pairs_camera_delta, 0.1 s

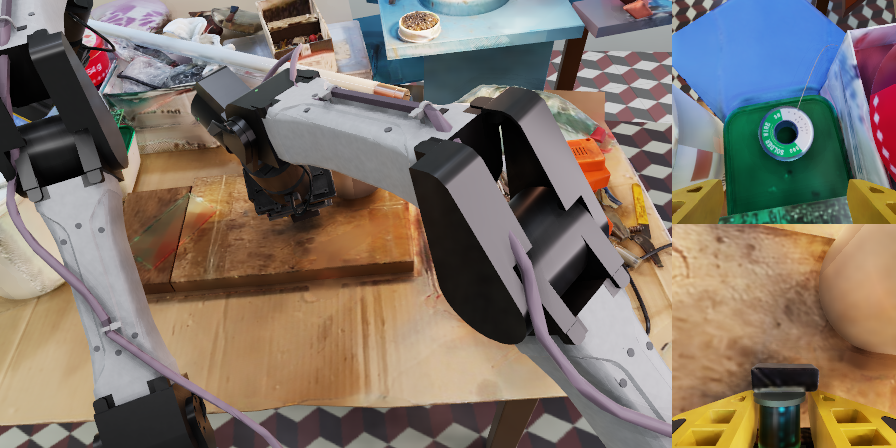R -46 -33 691, 12 21 97, 96 -26 -6, 24. L -425 -181 738, -56 48 67, 11 -76 64, 61. Camera 573, -12 -64 -76

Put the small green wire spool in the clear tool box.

R: position x=-3 y=-11 z=-9 rotation rx=+1.4 ry=-0.9 rz=+0.5 grip=-12 | L: position x=+0 y=+0 z=+0 grip=-1
